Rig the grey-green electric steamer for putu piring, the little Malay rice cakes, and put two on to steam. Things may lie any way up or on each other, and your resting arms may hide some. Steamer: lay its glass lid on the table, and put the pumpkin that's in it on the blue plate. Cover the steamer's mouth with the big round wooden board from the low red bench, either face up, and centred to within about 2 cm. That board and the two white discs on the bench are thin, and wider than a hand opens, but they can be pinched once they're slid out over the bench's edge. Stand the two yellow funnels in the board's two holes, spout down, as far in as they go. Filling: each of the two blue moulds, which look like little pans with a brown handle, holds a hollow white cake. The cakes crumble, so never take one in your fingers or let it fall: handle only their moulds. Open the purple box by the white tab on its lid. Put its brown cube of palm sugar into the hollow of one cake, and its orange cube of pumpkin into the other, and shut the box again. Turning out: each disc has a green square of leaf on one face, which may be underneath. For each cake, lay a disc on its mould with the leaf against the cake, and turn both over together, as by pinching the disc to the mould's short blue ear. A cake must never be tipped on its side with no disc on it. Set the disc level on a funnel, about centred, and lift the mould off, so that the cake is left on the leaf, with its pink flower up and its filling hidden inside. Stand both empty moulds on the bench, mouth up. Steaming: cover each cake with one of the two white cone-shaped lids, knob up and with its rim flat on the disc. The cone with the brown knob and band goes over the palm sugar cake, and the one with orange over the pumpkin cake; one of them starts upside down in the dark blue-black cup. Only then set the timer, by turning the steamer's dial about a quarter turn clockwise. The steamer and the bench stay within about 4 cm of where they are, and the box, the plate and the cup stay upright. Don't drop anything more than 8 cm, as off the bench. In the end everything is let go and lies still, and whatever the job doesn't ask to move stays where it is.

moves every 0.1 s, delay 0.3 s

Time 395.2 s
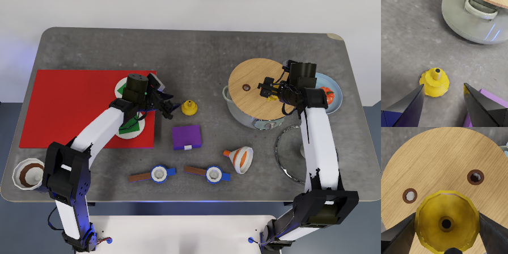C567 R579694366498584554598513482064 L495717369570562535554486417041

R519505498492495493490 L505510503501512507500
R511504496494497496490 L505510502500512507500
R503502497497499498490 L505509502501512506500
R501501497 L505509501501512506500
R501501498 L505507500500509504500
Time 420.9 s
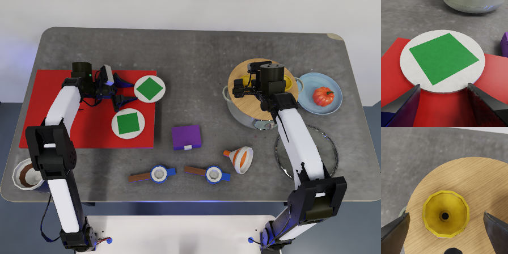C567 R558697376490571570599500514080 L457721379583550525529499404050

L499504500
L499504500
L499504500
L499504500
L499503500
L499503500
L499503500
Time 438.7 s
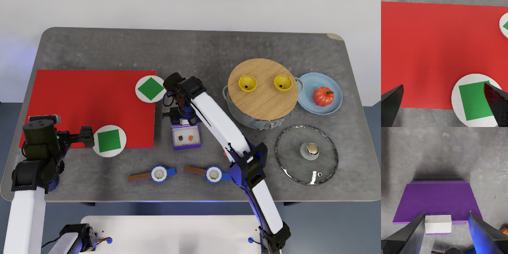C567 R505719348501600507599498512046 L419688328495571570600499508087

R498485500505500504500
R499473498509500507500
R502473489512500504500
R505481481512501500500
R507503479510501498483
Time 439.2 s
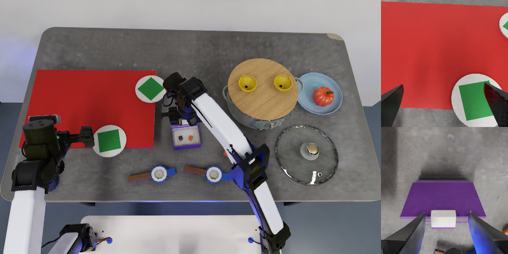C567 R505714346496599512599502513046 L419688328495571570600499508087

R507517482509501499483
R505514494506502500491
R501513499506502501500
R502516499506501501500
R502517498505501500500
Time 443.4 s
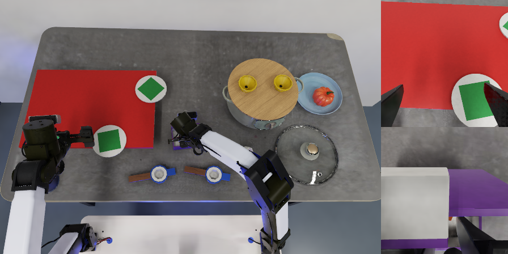C567 R509742340496594534599500512016 L419688328495571570600499508087

R499502499499499500493
R499502498
R499502499
R499502499
R500502498
R500502498
R500502498
R500501498
R500501498
R501487493
R502474487
R508468482500503500490
R511468480502505500490
R517479475502508499490
R521486474502509499490
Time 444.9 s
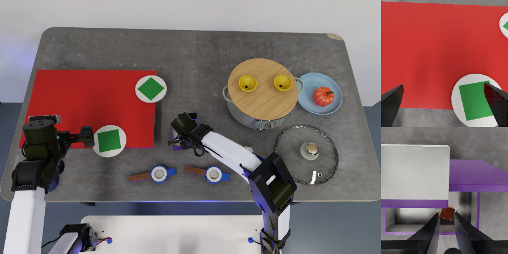C567 R509736336495595531599501514015 L419688328495571570600499508087

R522489475503510499490
R521488476503510499490
R521488476503510499490
R521489477503510499490
R515491487504507499490
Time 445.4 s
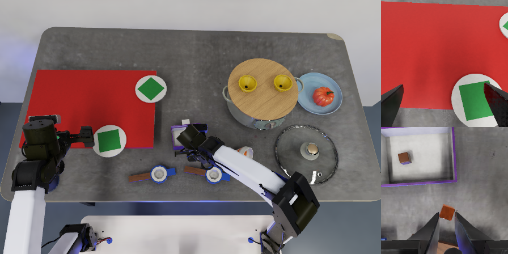C567 R517731321498595530600501504015 L419688328495571570600499508087

R513491490504506499490
R513491489504506499490
R513491489503506499490
R511492493503506499490
R510492495504505498490
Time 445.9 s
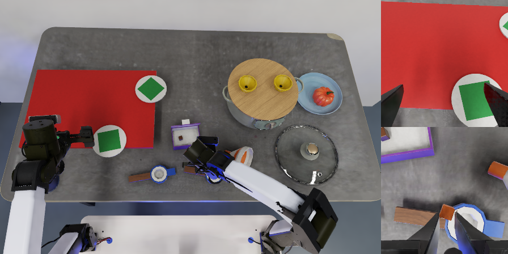C567 R523729311500595530600501495015 L419688328495571570600499508087

R509492496504504498490
R508493498504504499490
R508493499504504499490
R508493499504504499490
R508493498504504499490
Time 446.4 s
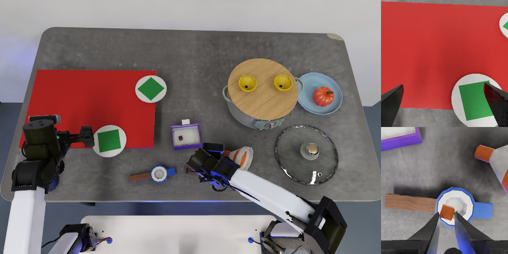C567 R526728306502595530600500491015 L419688328495571570600499508087

R507493499503503499490
R505493502503502499490
R504494504504502499490
R503494504504502499490
R503494505504502499490
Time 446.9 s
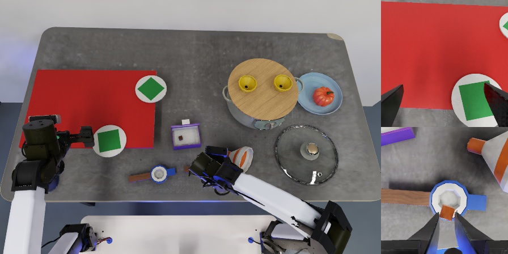C567 R528727304503595530599500488015 L419688328495571570600499508087

R503494505504502499490
R502495504503501500490
R501496503
R501498502
hold
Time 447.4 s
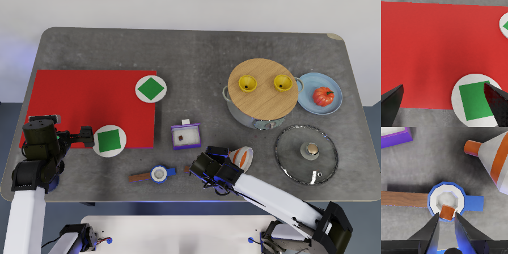C567 R528726304504595532599500487015 L419688328495571570600499508087

hold
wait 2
R500509500
R500518501
R500521501
R499518502
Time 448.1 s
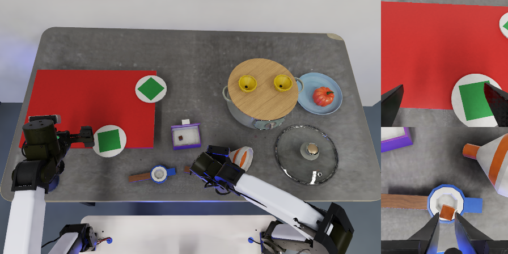C567 R529727305504594533599500486015 L419688328495571570600499508087

R498514502
R498512502
R499509501
R499508500
R499508500
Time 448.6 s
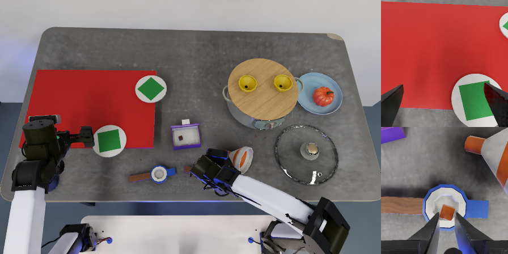C567 R529735305505594533599500486015 L419688328495571570600499508087

R499509500
R499509500
R499506500
R499503500500500500514
R499501500500500500509
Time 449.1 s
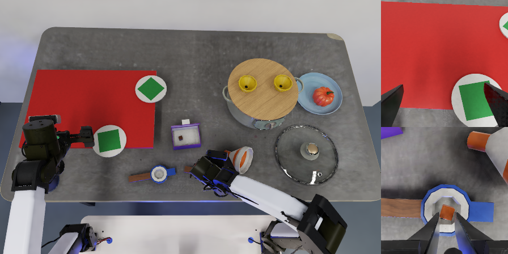C567 R529739305505594533599500486015 L419688328495571570600499508087

R499501500500500500505
hold
hold
hold
hold
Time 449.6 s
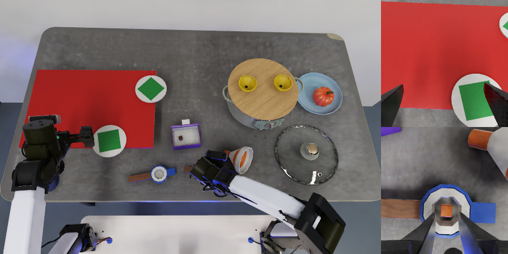C567 R529739305505594533599500486024 L419688328495571570600499508087

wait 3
R499487502500499500506
R497474504500498500506
R490476511501494500500
R485486516502491499500
R481494520502489499500
R478495523503488500500
R477496524504487500500
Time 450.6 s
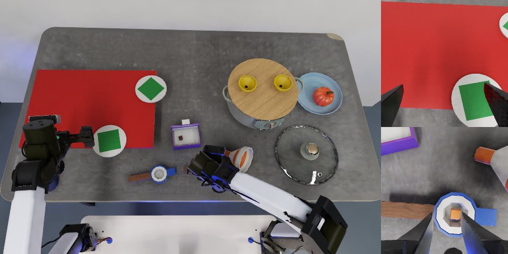C567 R525731309502593536600501492029 L419688328495571570600499508087

R476496524503487501500
R475496524503487501500
R475495523503487501500
R484497514502491501500
R486498512501493501500
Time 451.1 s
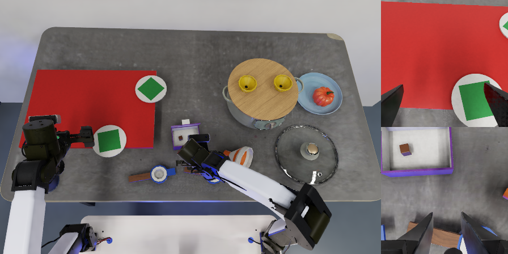C567 R514729321495591541599500510029 L419688328495571570600499508087

R486498513501493501500
R485498513501493501500
R488499509501494501500
R490499507501495501500
R491499507500495501500
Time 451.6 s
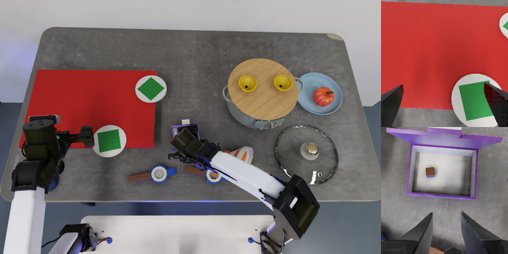C567 R507728328490590543598500522029 L419688328495571570600499508087

R492499507500496501500
R492500505500496501500
R492500505500496501500
R492499505500496501500
R494500504500497501500
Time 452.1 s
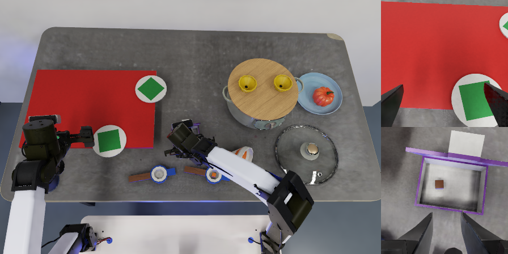C567 R504728331488589544596499528029 L419688328495571570600499508087

R496500502
R497501501
R497501500
R497501500
R497500500
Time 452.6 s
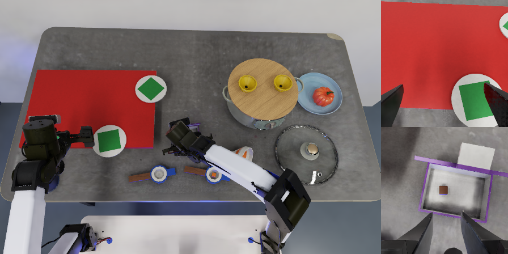C567 R503727333487589544595499530029 L419688328495571570600499508087

R498500500
hold
hold
hold
hold
hold
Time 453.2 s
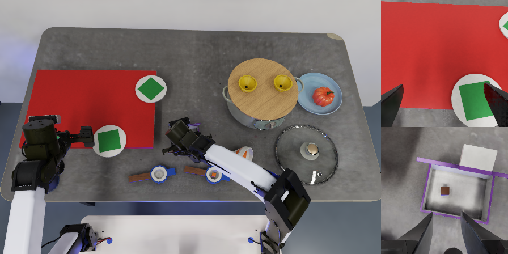C567 R502727333486589544595500531029 L419688328495571570600499508087

R498508504
R497515508
R497521511
R497521510
R497518509
R497515507
R498512506
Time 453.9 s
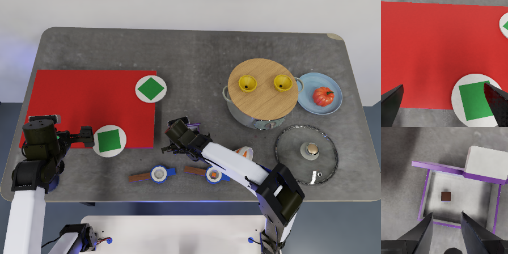C567 R501734336486589544595500531029 L419688328495571570600499508087

R498510505
R499507503
R499506503
R498506503
R498507503
